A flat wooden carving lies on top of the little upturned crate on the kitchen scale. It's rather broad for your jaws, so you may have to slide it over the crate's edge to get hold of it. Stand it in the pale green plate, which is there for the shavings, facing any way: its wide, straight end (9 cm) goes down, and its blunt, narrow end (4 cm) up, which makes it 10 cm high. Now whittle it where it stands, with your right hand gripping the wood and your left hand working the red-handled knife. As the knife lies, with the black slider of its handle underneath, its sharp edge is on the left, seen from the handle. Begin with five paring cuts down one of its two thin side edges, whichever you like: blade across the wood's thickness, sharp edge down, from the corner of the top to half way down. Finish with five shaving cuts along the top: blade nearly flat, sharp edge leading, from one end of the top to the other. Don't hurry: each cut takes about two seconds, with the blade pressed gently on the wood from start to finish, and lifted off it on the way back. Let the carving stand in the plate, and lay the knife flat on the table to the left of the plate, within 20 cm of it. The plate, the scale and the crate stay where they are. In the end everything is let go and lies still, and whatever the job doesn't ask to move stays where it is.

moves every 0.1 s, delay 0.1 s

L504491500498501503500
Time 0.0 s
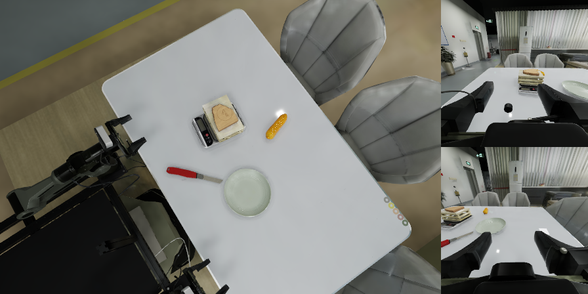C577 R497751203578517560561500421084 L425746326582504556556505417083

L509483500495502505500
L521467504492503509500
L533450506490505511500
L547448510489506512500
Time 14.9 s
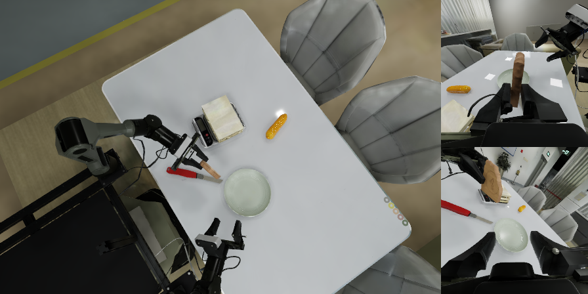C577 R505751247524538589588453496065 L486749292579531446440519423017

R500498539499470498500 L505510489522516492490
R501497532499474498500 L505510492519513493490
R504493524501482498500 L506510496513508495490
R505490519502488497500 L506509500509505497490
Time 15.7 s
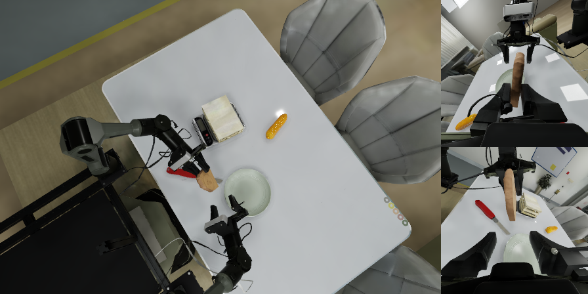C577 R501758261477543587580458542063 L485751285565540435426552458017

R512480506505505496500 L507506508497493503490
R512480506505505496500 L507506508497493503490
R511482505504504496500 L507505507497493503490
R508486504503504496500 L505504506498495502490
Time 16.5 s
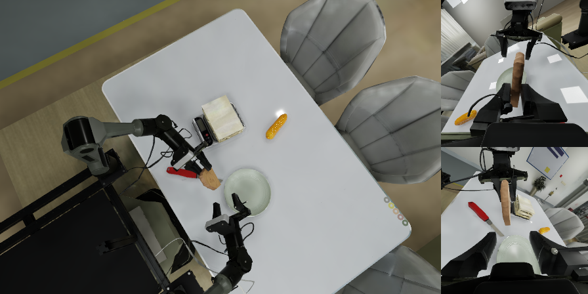C577 R504754263482540590580454537063 L487752287567540438427549453017

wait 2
R492502509502498500500
R485503518503496501500
R480506524505494501495
R478509526505494502495
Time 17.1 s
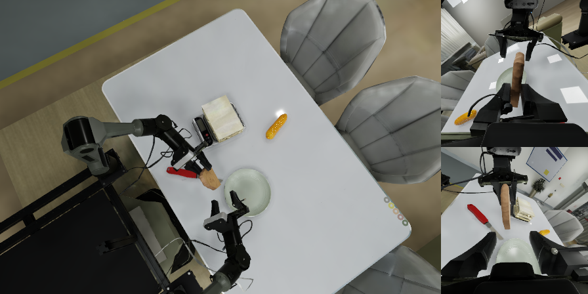C577 R501753266480538590580453537062 L487752287567540438427549453017

R482508523504495502494
R485505521503497501500
R489503518501498501495
R491502516
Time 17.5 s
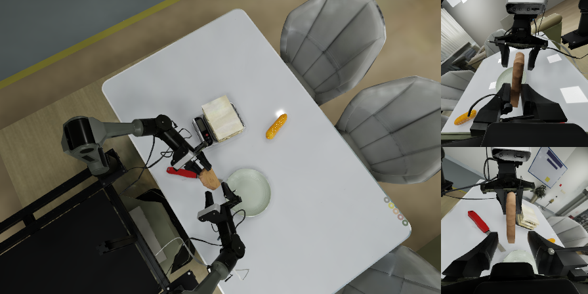C577 R495755274476534591579452539055 L487752287567540438427549453017

R494502511500499501486
R495503506500499501488
R497503503499499501483
R497503503499499500488
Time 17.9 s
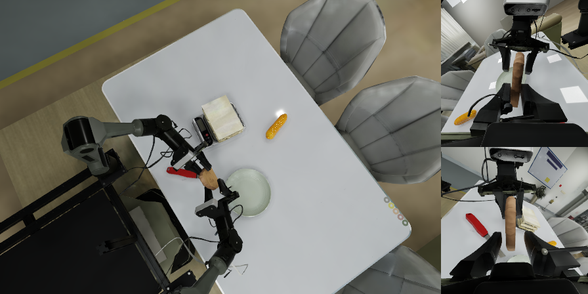C577 R493754277476533591579452539039 L487752287567540437427549453017

R498503502499499500484
R497503501500499500489
R498502501500499501494
R498502500
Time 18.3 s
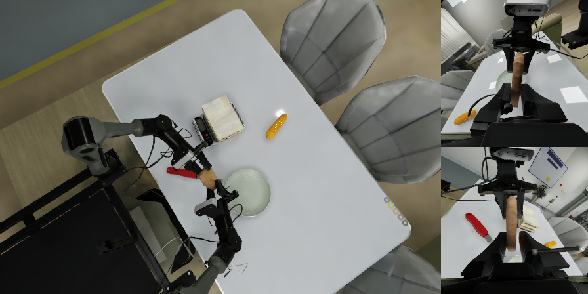C577 R493755277476534591578452539021 L487752287567540438427549453017

R499502500
hold
R499500500500499500480
R499499499501499500480
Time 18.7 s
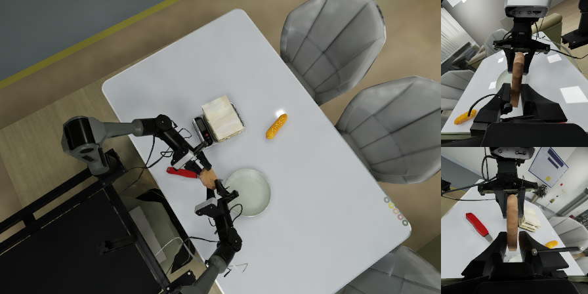C577 R493756277476535591579452539018 L487752287567540438427549453017

R500499499501499500484
R500499499501499500485
R500499499500499500485
hold
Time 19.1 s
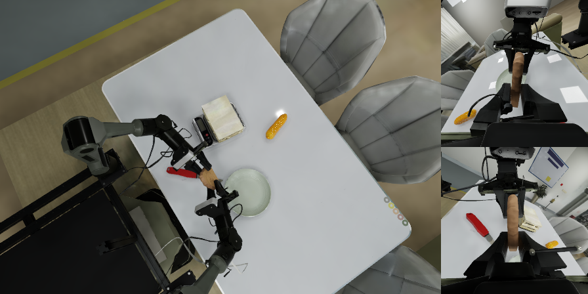C577 R493756277475534591579453539016 L487753287567540438427549453017

hold
hold
hold
L500500500500500499524
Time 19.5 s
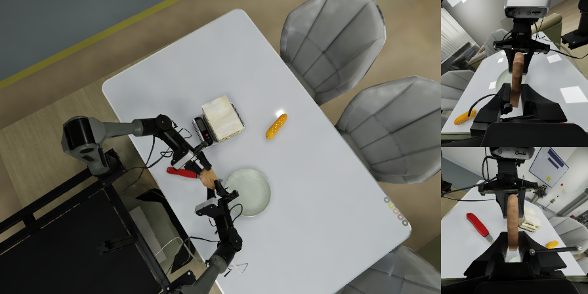C577 R493756277475534591579453540016 L487752287567540438427549453017

L500500500500500499524
L500500500500500500518
hold
hold
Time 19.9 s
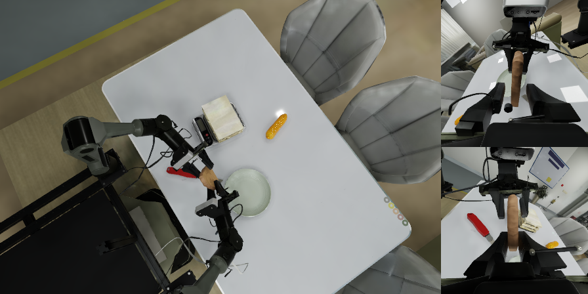C577 R493755277474534590578453540016 L487753287567540437427550454039

hold
hold
L500500500500499500518
L500500500500499500518
L500500500500499500509
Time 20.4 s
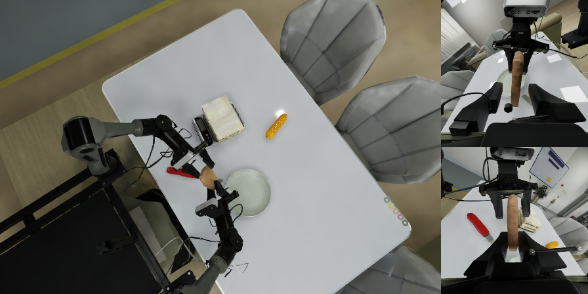C577 R493755277474534590578453540016 L487753287567540438427549453052

hold
hold
hold
R505500494499504503490 L493499513499494500500
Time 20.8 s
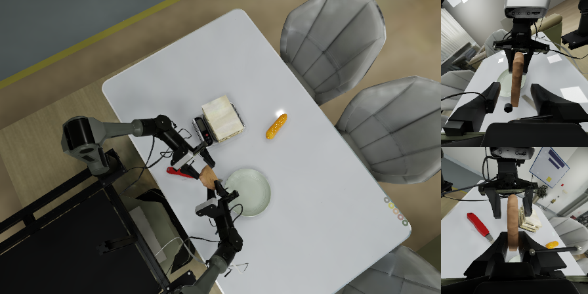C577 R493756277474534590578453540016 L487752287567540438427549453057

R510501489497508505490 L485498525498488501500
R523505482495514509490 L478506524492479504500
R534508477493519513490 L476514518486472507500
R541511478493521515490 L475522510482468509500
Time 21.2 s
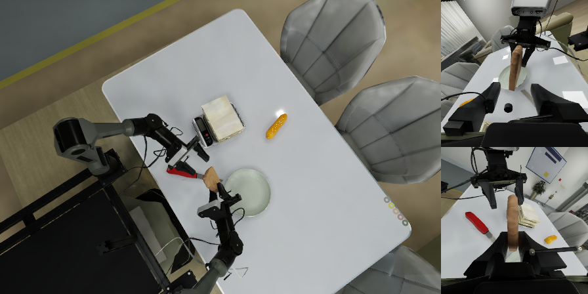C577 R497756274481536591584458535016 L481753292575539447434544439057

R544513480493521515490 L475525505481468510500
R544515484493519515490 L472529500481469512500
R544519487494518515490 L470531498482470513500
R543525491493517516490 L472530497484475513500
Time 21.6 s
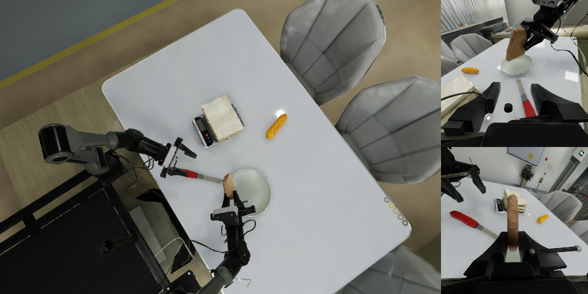C577 R511759269495541591595473517016 L471761294587541471460520411057

R541530492493517516490 L475527497487480513500
R533531494493515516490 L482520496491487510500
R525531495493512515490 L487515494494492507500
R515526496494509513490 L494508494497498503500
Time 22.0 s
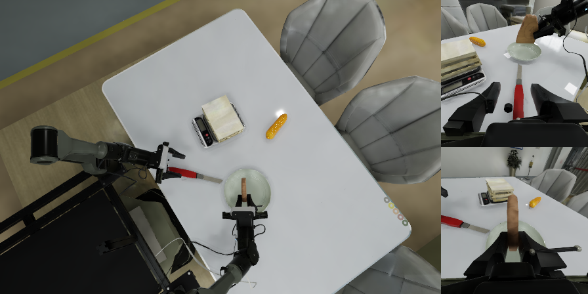C577 R523767267504547588599490501016 L462770294585550488485501401057

R509521497495506510490 L499503493
R504513497497503506490 L502500493502504499500
R502507497498501502490 L502500492502505499500
R501504497 L502500492503506499500
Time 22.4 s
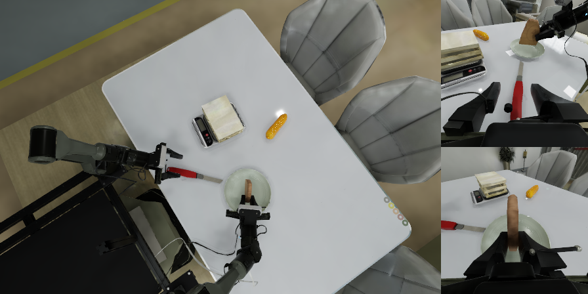C577 R525773267505551586600501494016 L461771295585552491491497400057

R501503497 L502500492503506499500
R502503497 L502500492503506499500
R502503497 L502499494502504499500
R501503498 L502499496
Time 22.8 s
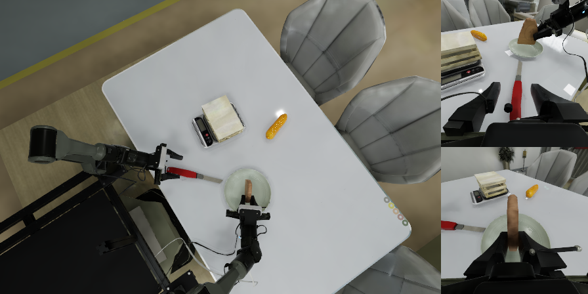C577 R525773266505551586600501493016 L461771293585552489487499401057

R500502499 L502499498
R500501499 L502499499
L502499500
L502499500
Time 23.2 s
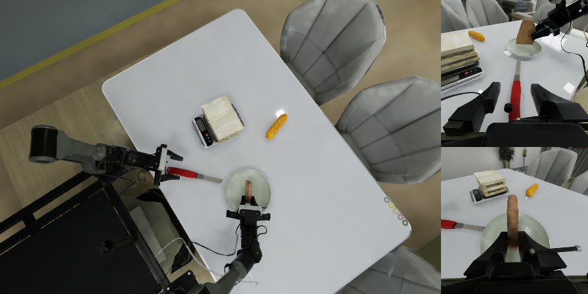C577 R526774266505552585600501494016 L461772293584552488486500401057

L501498501
L501498501
hold
hold
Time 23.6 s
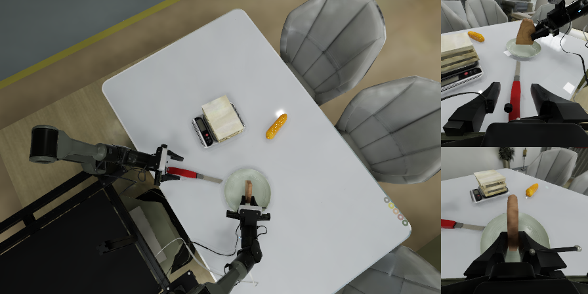C577 R526774266505552585600501494016 L461771292584552487485500401057

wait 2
R504506498 L510507498501501504500
R509512497500498500490 L520514495501502509500
R512515496500497500490 L526523493502502514500
R512515497500496500490 L525528492503503518500
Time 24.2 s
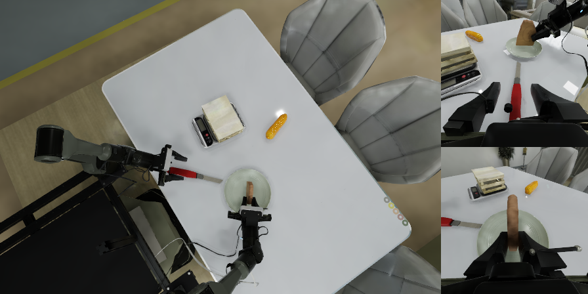C577 R528777265505553585600501494016 L466773292582555487484500401057

R506511499500497500490 L518533493504503520500
R501507500 L512536494504504522500
R498504502 L504534497503503518500
R498503502 L499529499503502513500
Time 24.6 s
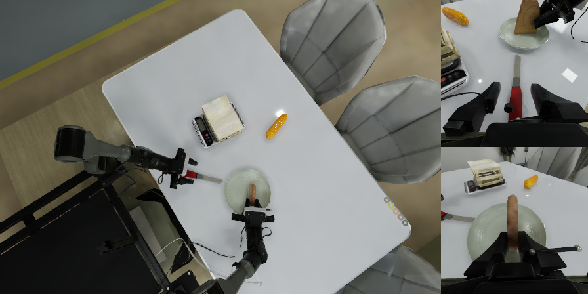C577 R530782264503554584600501496016 L473782290569571485480500402057

R498502502 L496523501502500507500
R499501501 L496518502502499504500
L497510502
R499501501 L496505500
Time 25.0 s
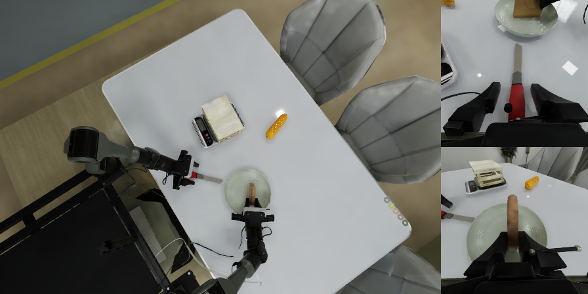C577 R530782264503553585600500497016 L474790290563576486479500402057

R499501501 L496502500
R499501501 L495502500
L495502500
L495502500
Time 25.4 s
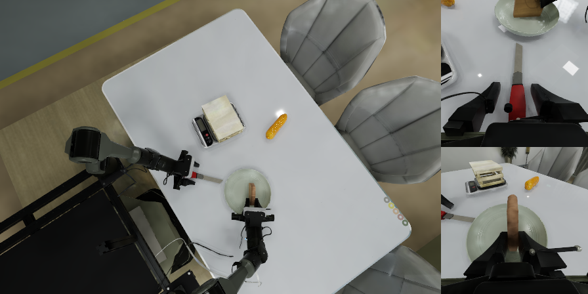C577 R530782264503553585600500497016 L474790290563576486479500402057

L495502500
L495502500
L496501501
L496501501
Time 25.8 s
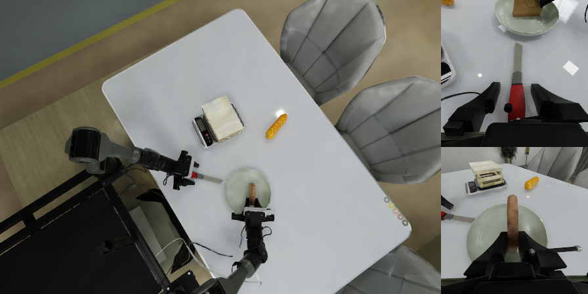C577 R530782264503553585600500497016 L474790289563576486479500402057

L497501501
L498501501
hold
hold
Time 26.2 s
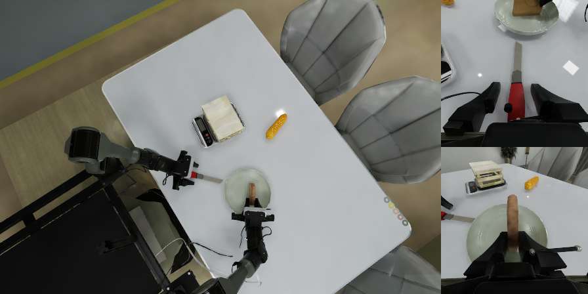C577 R530782264503553585600500497016 L473790289563576486479500402057

L497502500500500500488
L496502499500500500488
L497502499500500500483
L498502498500500500489
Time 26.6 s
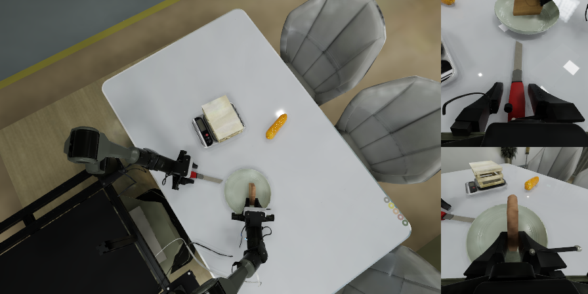C577 R530782264503553585600500497016 L472790290563576487479500402043

L499502498500501500495
L499502498
L499502498
L499502498
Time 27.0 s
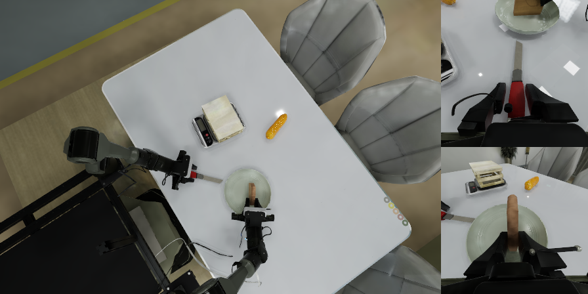C577 R530782264503553585600500497016 L472790290563576487479500402035

L499502498500501500492
L499502499500501500492
L499502499
hold
hold
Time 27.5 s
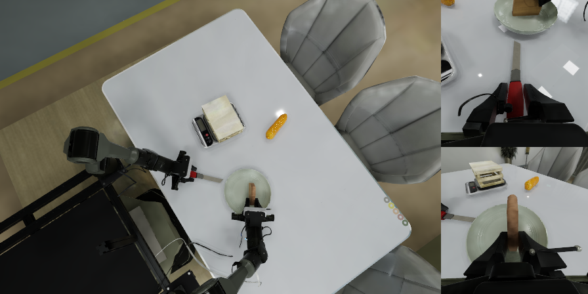C577 R530782264503553585600500497016 L472790289564576486479500402028

hold
L500502500500500501472
L500502500500500501472
L500501500500499501473
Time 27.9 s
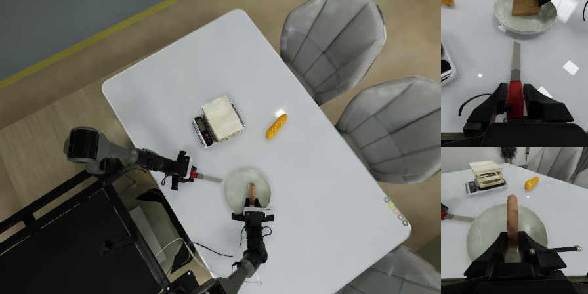C577 R530782264503553585600500497016 L472790289564576486478501402027

L500501500500499501473
L500501500500500501473
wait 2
L500488501499499497490
L500474501499499493490
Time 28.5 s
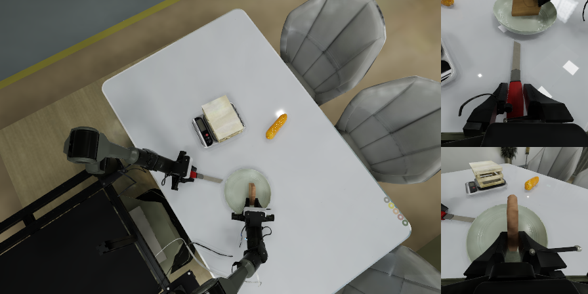C577 R530782264503553585600500497016 L472790289564576486478500402027

L505462501499497489490
L514451501499496486490
L526446499497492487490
L535443498495489489490
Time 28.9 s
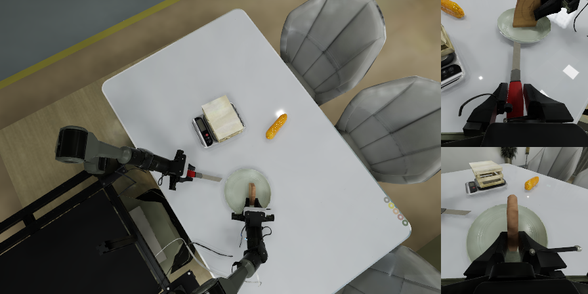C577 R530782264503553585600500497016 L472783289568572487481501402027

L544442497490484492490
L548441498486482494490
L550444498481480497490
L550447497477479500490
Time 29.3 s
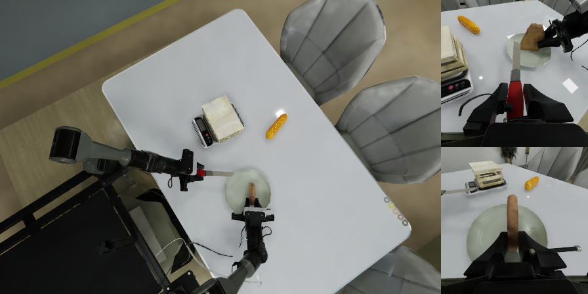C577 R530782264503553585600500497016 L484769288572569494498493400027

L549453497471481504490
L547456496468484505490
L544460497466487505490
L541462499466488505490
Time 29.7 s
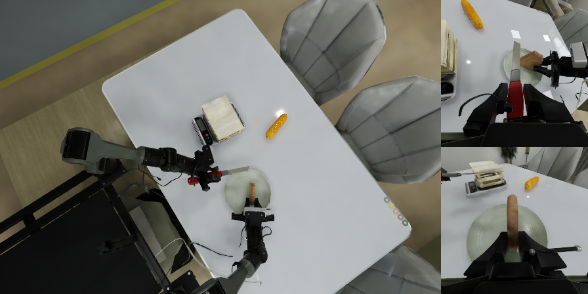C577 R530782264503553585600500497016 L499761285567573488523464409027

L536466499465491504490
L533467498464494504490
L528470496463497503490
L525470494462499502490
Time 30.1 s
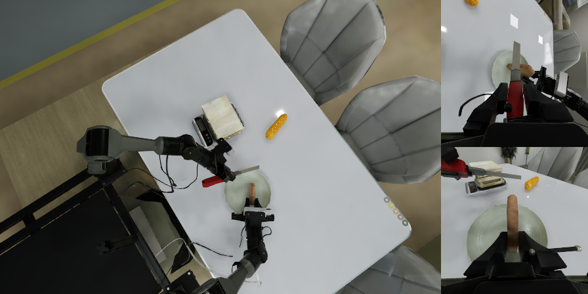C577 R530782264503553585600500497016 L511759285561573468539438432027

L520471491461502501490
L517470489460503500490
L512468488463504498490
L507466487466505496490
